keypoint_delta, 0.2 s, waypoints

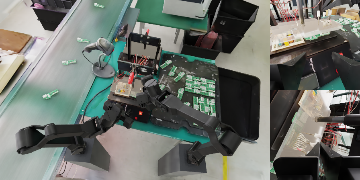R 69 778 452, -33 62 71, -21 -78 59, 0. L -34 835 362, 58 38 72, 78 0 -62, 51. Camera 942, 2 87 50, 100 -2 0

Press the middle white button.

R503482500501502499501502499 L500500500497500503504500497
